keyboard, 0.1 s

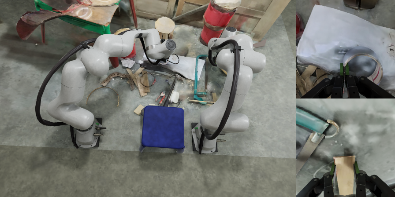R 613 1262 810, 8 99 -13, 84 0 55, 43. L 100 1153 757, -14 94 32, 99 14 4, 6. Camera 1274, 2 94 35, 100 -2 0

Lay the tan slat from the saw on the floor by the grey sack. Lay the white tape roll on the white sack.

R> z18 L> z24
